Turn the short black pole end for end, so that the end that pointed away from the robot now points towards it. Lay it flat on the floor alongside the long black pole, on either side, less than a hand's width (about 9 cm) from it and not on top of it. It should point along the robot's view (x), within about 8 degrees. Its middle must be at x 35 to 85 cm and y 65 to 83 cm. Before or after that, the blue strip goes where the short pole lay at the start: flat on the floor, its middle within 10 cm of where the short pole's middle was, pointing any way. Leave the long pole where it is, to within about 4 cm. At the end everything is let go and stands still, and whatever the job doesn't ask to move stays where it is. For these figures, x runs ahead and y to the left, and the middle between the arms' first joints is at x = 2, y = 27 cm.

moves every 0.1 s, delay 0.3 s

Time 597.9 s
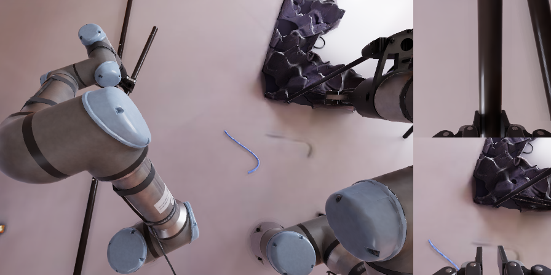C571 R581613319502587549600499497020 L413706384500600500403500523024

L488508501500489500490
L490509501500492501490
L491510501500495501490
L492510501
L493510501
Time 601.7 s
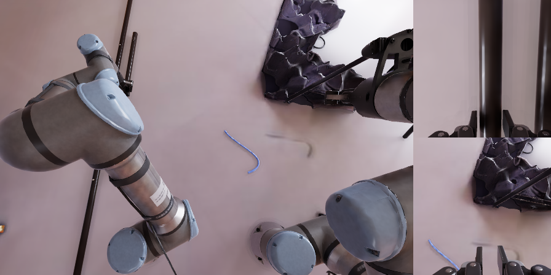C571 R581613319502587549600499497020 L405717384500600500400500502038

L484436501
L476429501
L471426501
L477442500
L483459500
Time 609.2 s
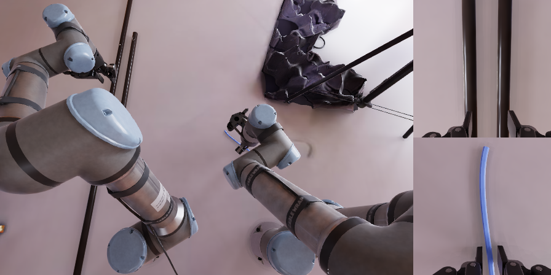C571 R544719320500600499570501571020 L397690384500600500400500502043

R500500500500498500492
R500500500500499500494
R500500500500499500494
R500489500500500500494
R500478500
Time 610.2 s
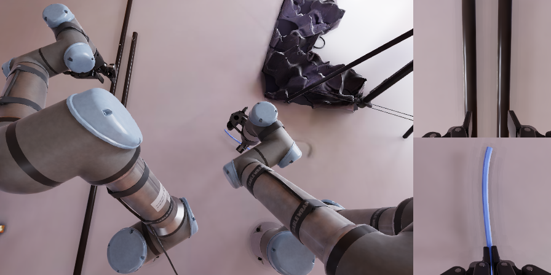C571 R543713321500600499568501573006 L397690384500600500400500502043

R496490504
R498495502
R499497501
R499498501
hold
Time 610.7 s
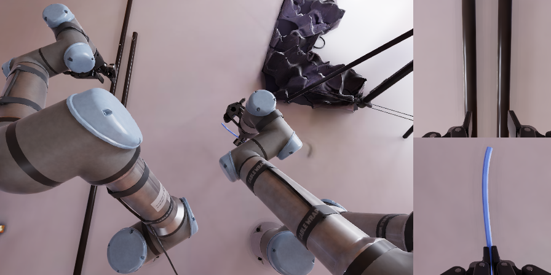C571 R540706323500600499568501573006 L397690384500600500400500502043

hold
R496498504
R488496514
R475494530
R459493548
R442493566
R427495580
R414499591
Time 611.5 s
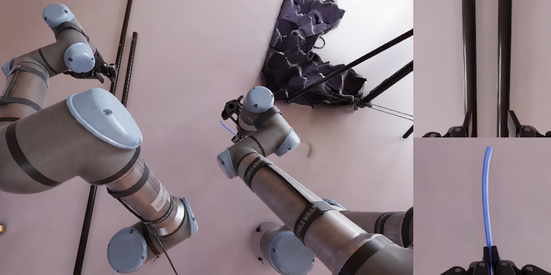C571 R537705327500600499568501573006 L397690384500600500400500502043

R404506596
R424507574
R421513573
R419519571
R414525572
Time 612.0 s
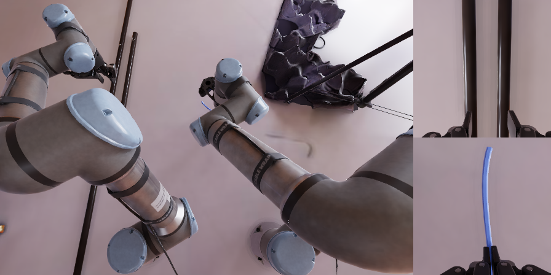C571 R516703350500600500568501573006 L397690384500600500400500502043

R414530570
R420531561
R432530550
R449524536
R467517522
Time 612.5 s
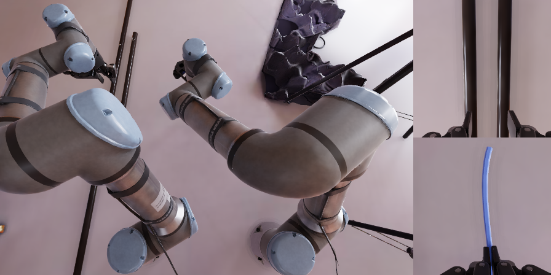C571 R491709372500600500568501573006 L397690384500600500400500502043

R481511512
R490506506
R496504503
R498502501
hold
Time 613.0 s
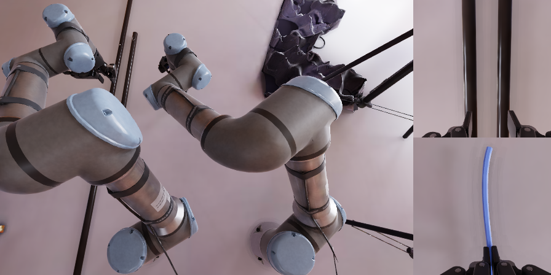C571 R476715383500600500568501573006 L397690384500600500400500502043

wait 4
R500502500
R500503500
R500503500
R500504500
R500504500
R500504500501500499494
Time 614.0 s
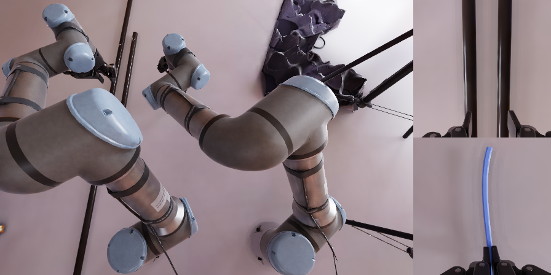C571 R476716383500600499568501573006 L397690384500600500400500502043

R500504500
R501504500
R501504500
R501504500
R501504499
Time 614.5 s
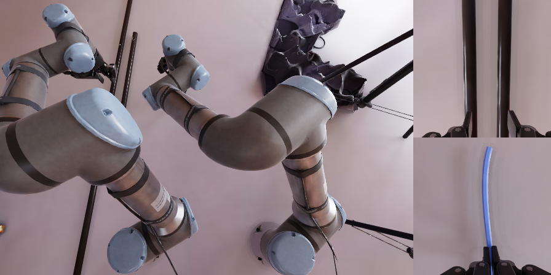C571 R475717383500600500568500573006 L397690384500600500400500502043

R501504499
R501503499
R501502500
hold
hold
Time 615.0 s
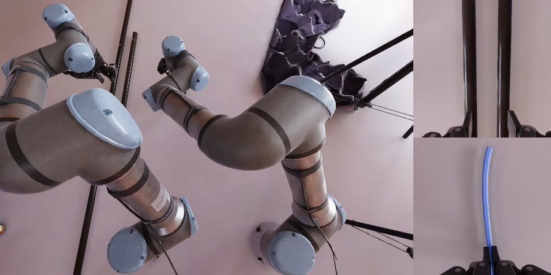C571 R475718383501600500568499573006 L397690384500600500400500502043

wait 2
R500498500500500500514
R500497500500500500514
R500491500500500500514
R500485500500500500514
R500465500500500501507
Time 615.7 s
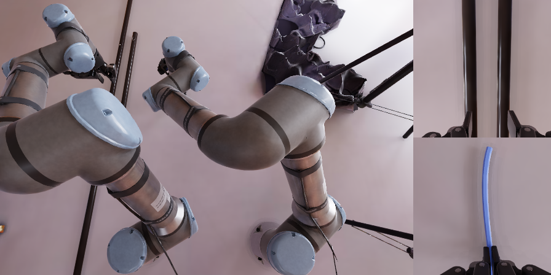C571 R476718383501600500568499573006 L397690384500600500400500502043

R500446501
R500437501
R500432501
R500447501
R500463500
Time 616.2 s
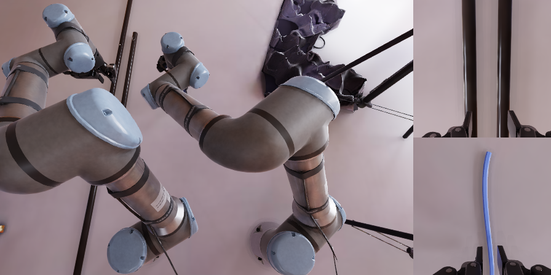C571 R476712383501600500568500573020 L397690384500600500400500502043

R500477500
R500487500
R500492500
R500494500
R500496500
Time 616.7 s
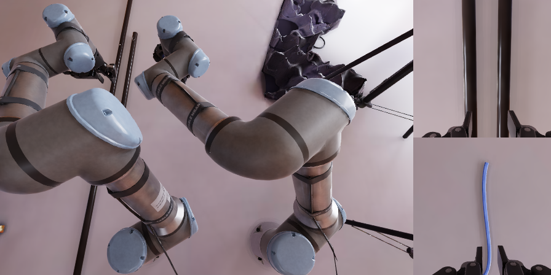C571 R476698383500600500568500573020 L397690384500600500400500502043

R500496501
R500498501
hold
hold
hold
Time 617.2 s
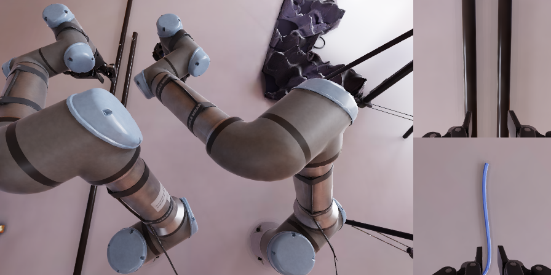C571 R476697383500600500568500573020 L397690384500600500400500502043

hold
hold
hold
hold
hold
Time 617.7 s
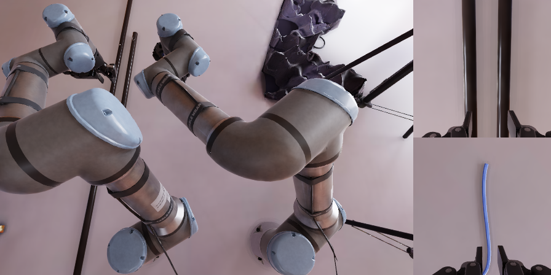C571 R476697383500600500568500573020 L397690384500600500400500502043

hold
hold
hold
hold
hold
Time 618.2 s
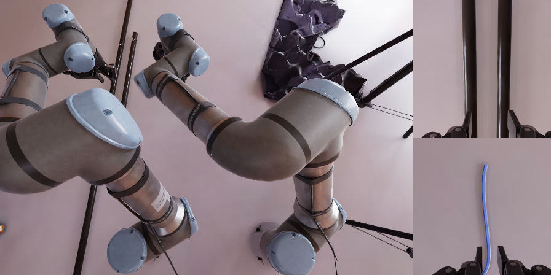C571 R476697383500600500568500573020 L397690384500600500400500502043

done
